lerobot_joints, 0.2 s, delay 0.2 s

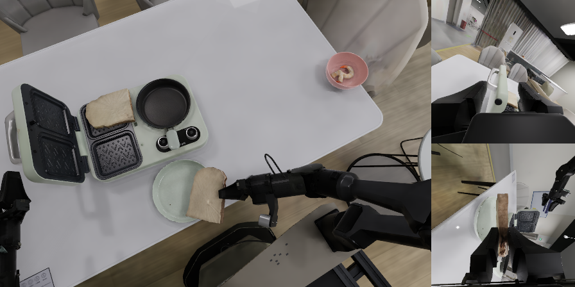R joints 23 81 -18 -61 -48 -61, 214 -53 111, 34 85 -40, 16 37 92, 13. L joints 23 80 -45 59 -41 -81, 408 332 278, 98 -19 -12, -10 -86 50, 56. Camera 156 4 775, 27 -14 -95, -47 -88 0
{"right_j1.pos": 22.8, "right_j2.pos": 80.9, "right_j3.pos": -17.8, "right_j4.pos": -61.1, "right_j5.pos": -47.8, "right_j6.pos": -61.5, "right_grip.pos": 16, "left_j1.pos": 22.9, "left_j2.pos": 80.2, "left_j3.pos": -45.3, "left_j4.pos": 59.5, "left_j5.pos": -41.0, "left_j6.pos": -80.8, "left_grip.pos": 67}

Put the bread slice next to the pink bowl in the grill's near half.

{"right_j1.pos": 22.8, "right_j2.pos": 78.8, "right_j3.pos": -19.3, "right_j4.pos": -63.6, "right_j5.pos": -45.9, "right_j6.pos": -57.4, "right_grip.pos": 14, "left_j1.pos": 24.2, "left_j2.pos": 82.7, "left_j3.pos": -45.1, "left_j4.pos": 55.6, "left_j5.pos": -44.8, "left_j6.pos": -81.2, "left_grip.pos": 66}
